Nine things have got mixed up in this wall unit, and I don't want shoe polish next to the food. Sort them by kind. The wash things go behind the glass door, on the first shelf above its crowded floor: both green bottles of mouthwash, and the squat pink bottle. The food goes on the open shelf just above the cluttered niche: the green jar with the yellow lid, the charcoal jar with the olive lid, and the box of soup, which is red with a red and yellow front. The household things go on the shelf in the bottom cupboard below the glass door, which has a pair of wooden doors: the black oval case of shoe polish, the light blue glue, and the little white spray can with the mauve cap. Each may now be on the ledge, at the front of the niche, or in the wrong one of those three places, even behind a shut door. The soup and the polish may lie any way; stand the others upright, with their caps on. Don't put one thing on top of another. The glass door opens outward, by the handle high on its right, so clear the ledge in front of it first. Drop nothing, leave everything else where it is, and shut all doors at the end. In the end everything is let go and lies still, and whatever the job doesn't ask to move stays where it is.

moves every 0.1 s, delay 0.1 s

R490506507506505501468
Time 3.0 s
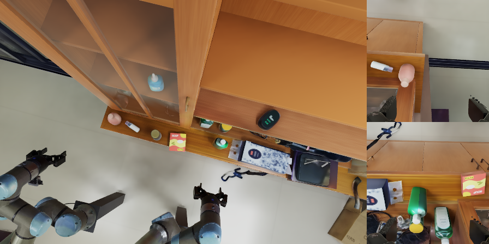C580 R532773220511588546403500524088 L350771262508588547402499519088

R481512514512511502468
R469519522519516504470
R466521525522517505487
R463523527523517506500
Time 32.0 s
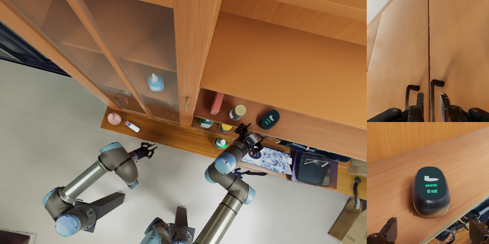C580 R589770285563560550562500422087 L451930281573553543449500586023

L519498511
L513498507500500500494
L510498506500500500494
L506498503500500500495
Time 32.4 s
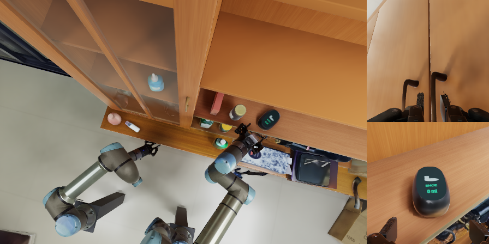C580 R589770285563560550562500422087 L456930284573554543449500586017

L504498502
L502498501
L501498501
L501498501
L501498501
hold
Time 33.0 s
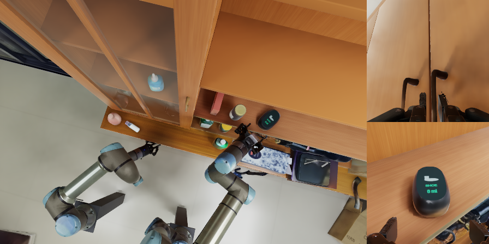C580 R589770285563560550562500422087 L457930285573553543449500586017

hold
L500500499500500500495
L499500498500500500495
L499500497500501500495
L499500496
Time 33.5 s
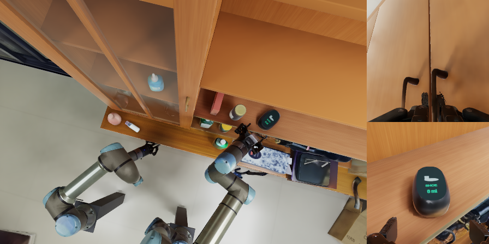C580 R589770285563560550562500422087 L457929285573553543449500586012

L499500495
L499500495
L499500495500501500500
L499500495
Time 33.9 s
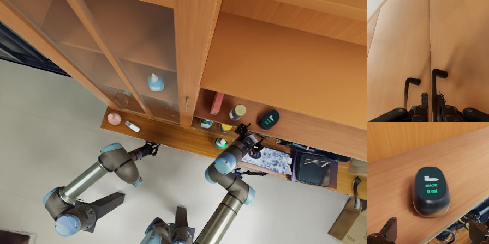C580 R589770285563560550562500422087 L457929284573553543449500586012

L499501495500502500500
L499501495
L499501494500503500500
L498501493
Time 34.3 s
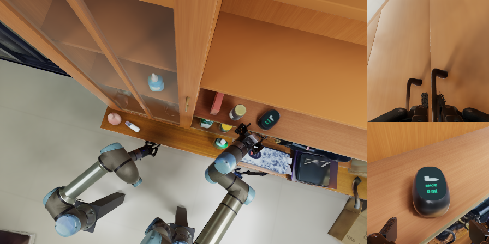C580 R589770285563560550562500422087 L456929282573553542451500587012

L498501492
L498501492500502500500
L497501491500503500500
L497501490500504500500
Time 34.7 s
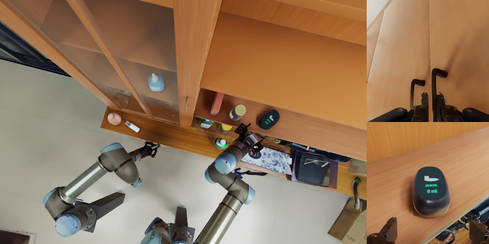C580 R589770285563560550562500422087 L456929281574553540452500588012

L495501487500504500500
L494501485500504500500
L490501476500507500500
L487501470500510500500
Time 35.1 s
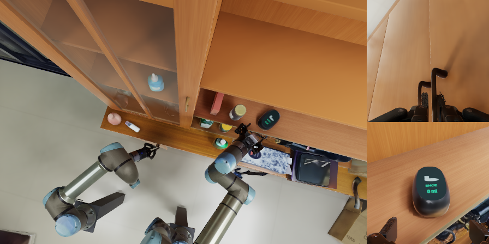C580 R589770285563560550562500422087 L453929276576553536457500590012

L480500460500513500500
L475500456500515500500
L469500452499516499500
L467500454499517499500
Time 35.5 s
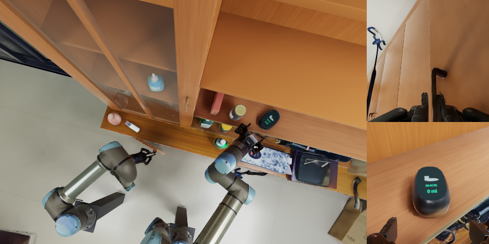C580 R589770285563560550562500422087 L445929261581553523473500596013

L464499456500517499500
L462499457500517500500
L459499460500517500500
L457499462499517500500
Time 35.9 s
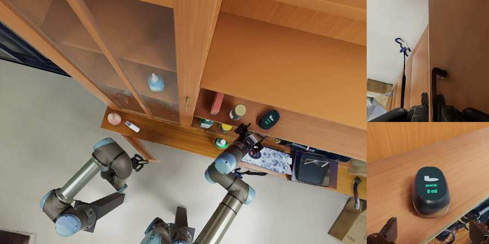C580 R589770285563560550562500422087 L431929246584554506493500600013

L455499465500517499500
L453499468499517499500
L454499472500516499500
L456499476499515500500
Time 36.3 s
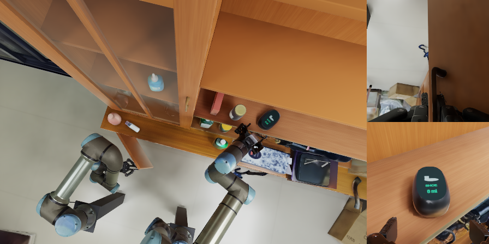C580 R589770285563560550562500422087 L414929236584553488514500599013

L459500480499513500500
L462500483499512500500
L464500486499511500500
L466500487499510500500
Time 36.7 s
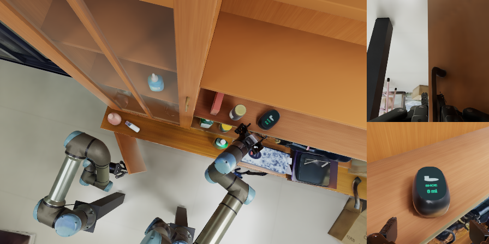C580 R589770285563560550562500422087 L400929230581553476529499596013

L466499489499510500500
L467499491499509500500
L466499492499510500500
L467499493499510500500
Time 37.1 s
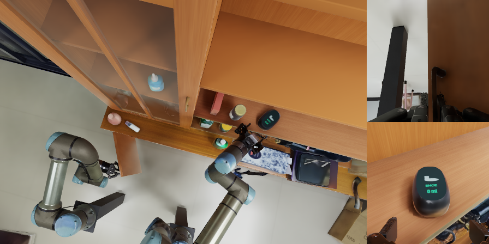C580 R589770285563560550562500422087 L388929228577554466541500591013

L465498495499510499500
L463498496499510499500
L458498498499512500500
L455498499500513500500
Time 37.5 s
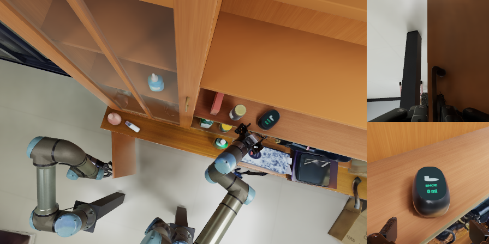C580 R589770285563560550562500422087 L374928227572553455553500585013

L451499503500514500500
L500500500500500500500
L500500500500500500500
L519499494498495499500
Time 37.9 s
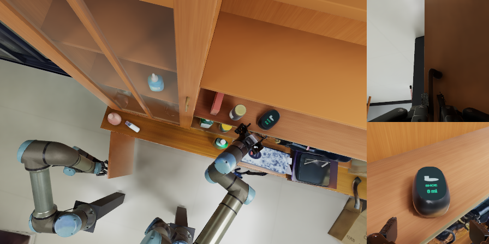C580 R589770285563560550562500422087 L375929227572553456552500585012

L498502499
hold
hold
hold
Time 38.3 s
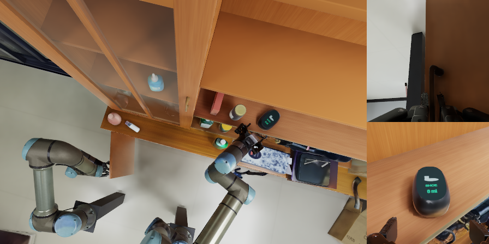C580 R589770285563560550562500422087 L374929227572553455553500585012

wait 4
L499500500
L499500499501501500500
L498500499500502500505
L499500499500502501505
L499500500500501501505
hold
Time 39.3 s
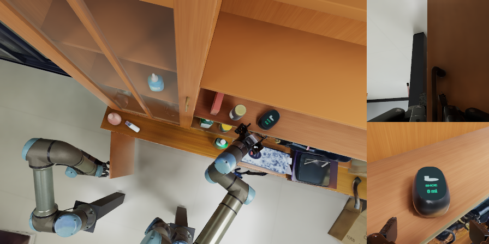C580 R589770285563560550562500422087 L374929226571553454554500584017

hold
hold
hold
L499500500500500500494
L497500500500500499494
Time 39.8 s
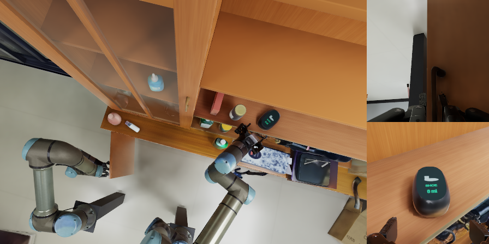C580 R589770285563560550562500422087 L373929226571553454554500584017

L496500500500501499495
L496500500
L497500500
L497500500
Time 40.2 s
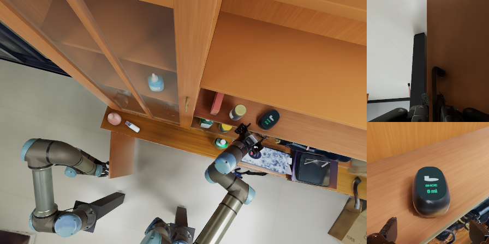C580 R589770285563560550562500422087 L372929226571553453555500584012

L496500501500501500500
L496500501
L493500501500502500500
L491500501500503500500
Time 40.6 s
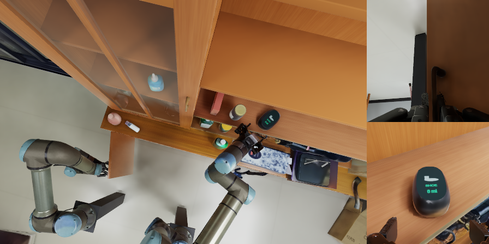C580 R589770285563560550562500422087 L371929227571553452556500583012

L485499501500505500500
L481498501500506500500
L469498504500509500500
L460498506500511500500
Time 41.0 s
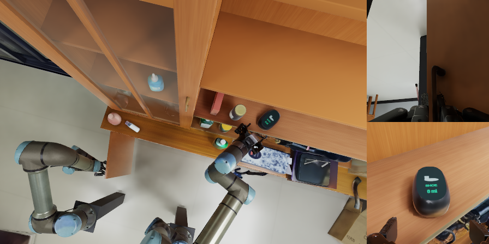C580 R589770285563560550562500422087 L365929228568553449561499579012

L500500500500500500500
L500500500500500500500
L492500503500503500500
L503501496
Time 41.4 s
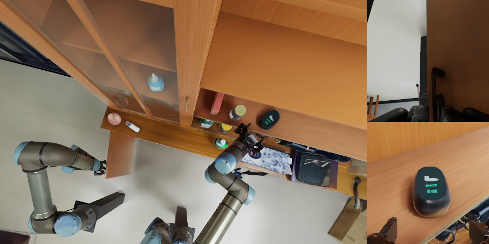C580 R589770285563560550562500422087 L365929228568553449561499579012

L504501496
L501501498
L501501498
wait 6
L500501499499499500500
L501502499499499500505
L501502499499499500505
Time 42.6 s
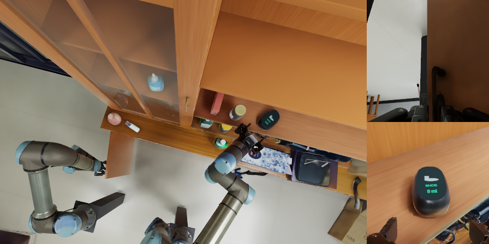C580 R589770285563560550562500422087 L366929227568553448561500579012

L500501499500499500505
hold
hold
hold
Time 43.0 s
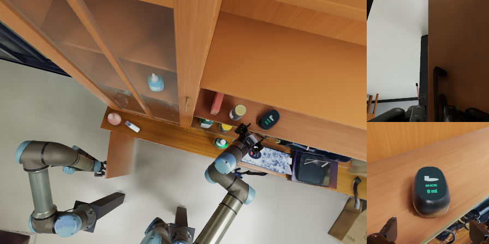C580 R589770285563560550562500422087 L367929226568552449560501580017

hold
L500500501501500501495
L500500502501500501494
L499499502501501501495
L497499501
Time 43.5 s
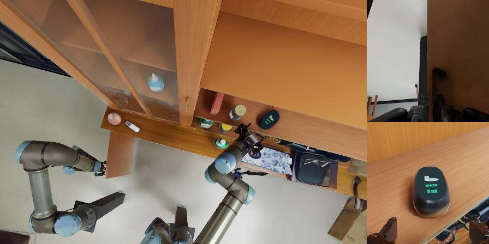C580 R589770285563560550562500422087 L366930227568553449560500580012

L496499501
L496500501
L496500501500501500500
L496500501
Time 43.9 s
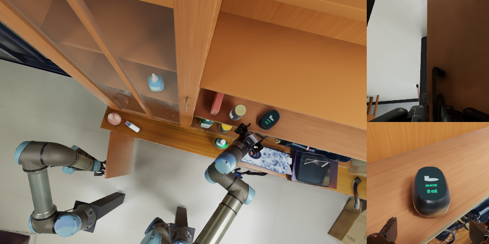C580 R589770285563560550562500422087 L365929227567553449560500580012

L496500501
L495500501501502500500
L492500502500503500500
L489499502500504501500
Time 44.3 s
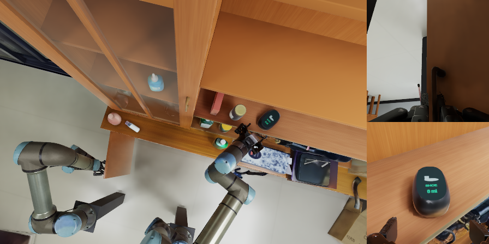C580 R589770285563560550562500422087 L364929227566553447562500578012

L482499503500505501500
L477498504501506500500
L466498509501510500500
L460499511500512500500
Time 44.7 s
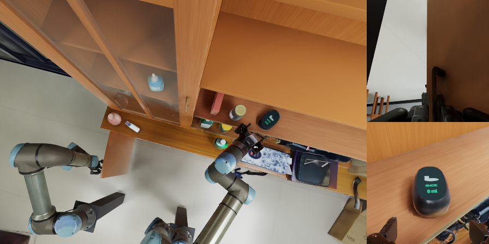C580 R589770285563560550562500422087 L356929229562553442568500573012

L461500513500512501500
L467501513500510500500
L476501511501507501500
L482501509501506500500
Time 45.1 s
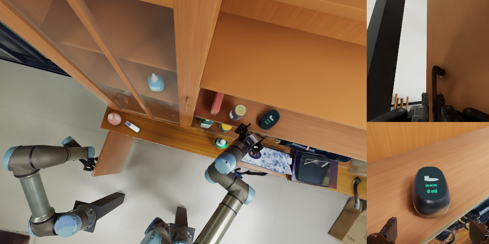C580 R589770285563560550562500422087 L343929234554553434577500563012

L491501504
L495501502
hold
hold
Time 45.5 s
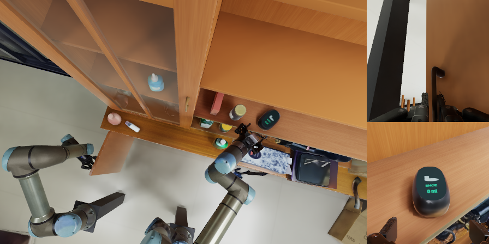C580 R589770285563560550562500422087 L341929235552553433579500561012

R511502507500497500500 L500500500
R521505513500495500500 L501499500
R530507520500494500500
R529509521500495500500
R528511522
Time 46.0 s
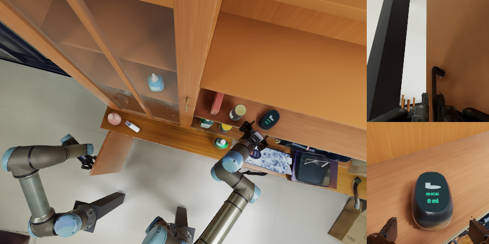C580 R596772290560560554567500426087 L341929234552553433579500561012

R526515522
R524518521
R524520520
R518516515
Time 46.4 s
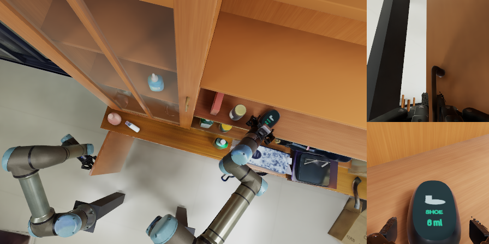C580 R606777298559560555568500427087 L341929234552553433579500561012

R513512511
R506506505499500501460
R504504503499500501460
R502502501500500500460
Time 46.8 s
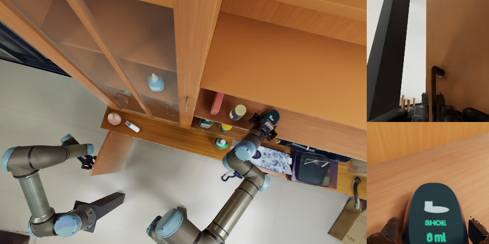C580 R609780301558561554568500427070 L341929235552553433579500561012

R502502501500501500460
R501503500500501500460
R501503500500500500460
R500502500
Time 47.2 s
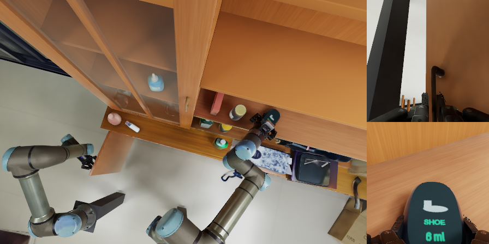C580 R609780301559560554568500426070 L341929235552553433579500561012

R500502500
R500502499
R500502499
R500502500
R500502500
R500502500
R500502499
R500502499
R500502500
R500502500
R500495499
R500488499
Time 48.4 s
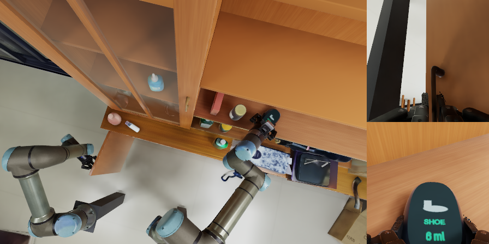C580 R609780302559560555568500427070 L341929235552553433579500561012

R498481497
R496477496
R491478491
R487479488
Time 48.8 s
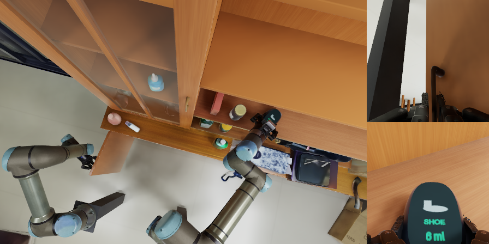C580 R608774300558560554568500427070 L341929235552553433579500561012

R477482481
R471486477501501500490
R457492469503501499490
R448497463505500498490
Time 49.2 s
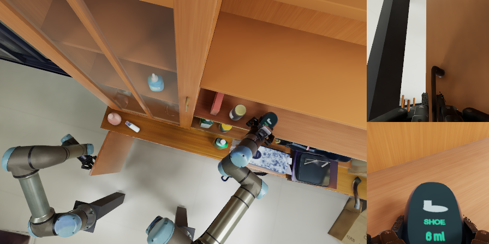C580 R600769293559560555568500427070 L341929235552553433579500561012

R439505459506500498490
R438508459506500498490
R436517463505500499490
R437522465504499499490
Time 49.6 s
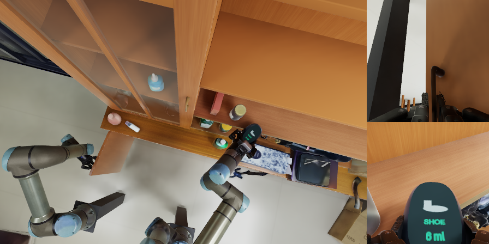C580 R576772277560554559568504427070 L341929235552553433579500561012

R438532471503498499490
R440538476502497499490
R442546482500496500490
R443548484500496500490
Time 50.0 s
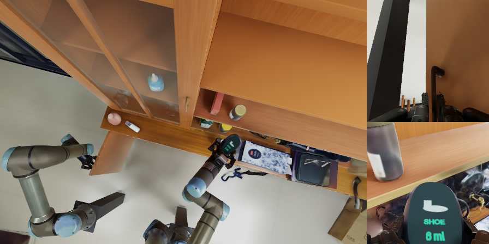C580 R553786267558553562571506430070 L341929235552553433579500561012

R445551486499496500490
R445552487499496500490
R447554489498496501490
R446555489499496501490
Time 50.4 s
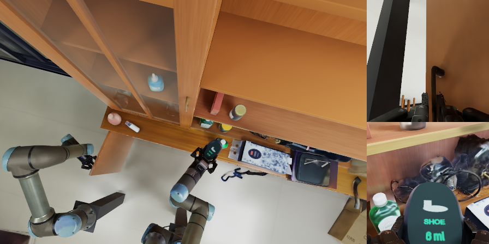C580 R533806262554554564575505433070 L341929235552553433579500561012

R446555490499496501490
R446555490498495500490
R447555490498495500490
R447555490498496500490
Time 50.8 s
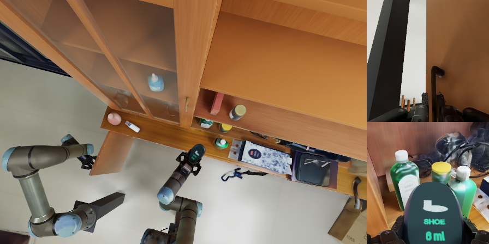C580 R513826258550556566578504438070 L341929235552553433579500561012

R447556490498496501490
R447556491498496500490
R447557491498495500490
R446557492499495500490
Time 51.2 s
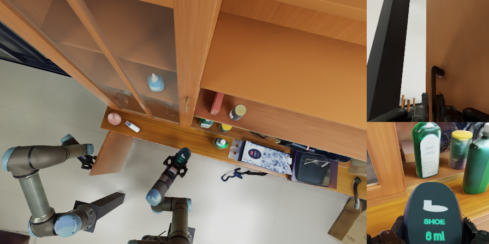C580 R494847255546558568582503442070 L341929235552553433579500561012

R447556494498496501490
R448556496499496500490
R448556500499496500490
R449558502499495500490
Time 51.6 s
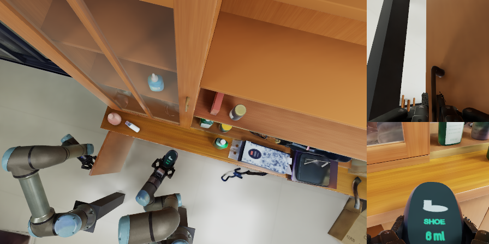C580 R474868253542559569585502447070 L341929235552553433579500561012

R451557510499495500490
R453557514499495500490
R455556523500496500490
R456556526499496500490
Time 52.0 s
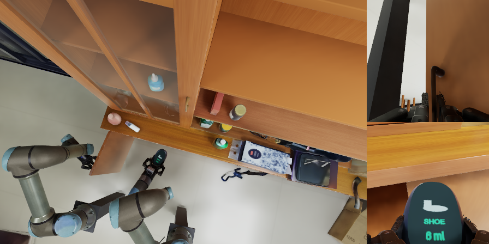C580 R457889257537560571588501453070 L341929235552553433579500561012

R458556533500496500490
R458555534500495500490
R460555537500496500490
R460554538500496499490
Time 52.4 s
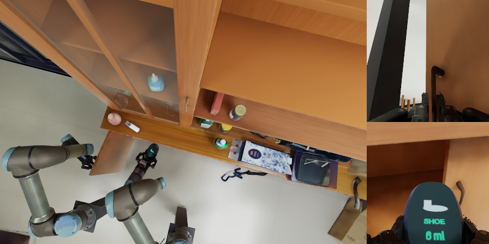C580 R443907268534560572590501457070 L341929235552553433579500561012

R461554540500496499490
R461553539500495499490
R463552537500496500490
R465549535500496500490
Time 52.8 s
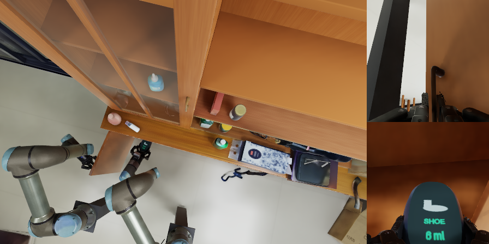C580 R426929284530560574593500463070 L341929235552553433579500561012

R472540529500497500490
R478531523
R488516511
R495507504
